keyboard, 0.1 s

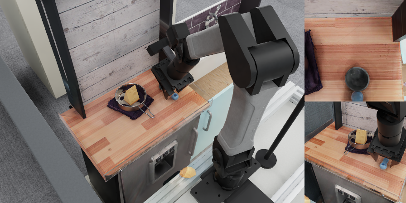R 68 686 597, -30 89 34, 78 2 63, 48. Camera 706, 0 77 64, 100 0 0

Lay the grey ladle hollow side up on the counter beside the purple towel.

> d1 r15 s6 x1
